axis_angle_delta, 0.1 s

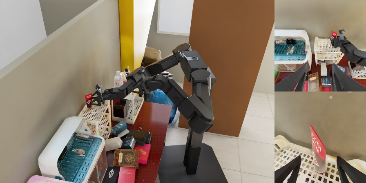R 715 35 396, 96 -1 -29, 0 -100 1, 66. L 437 272 635, 85 -32 -42, -35 -94 0, 46. Camera 552 1504 1459, -9 -82 -56, -99 11 0

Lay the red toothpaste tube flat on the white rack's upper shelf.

right position: 0.7 -0.2 -0.9; rotation: 0.38 0.76 -0.54 1.1; gripper: 6.8
left rotation: 0.25 -0.97 -0.01 0.1; gripper: 4.7
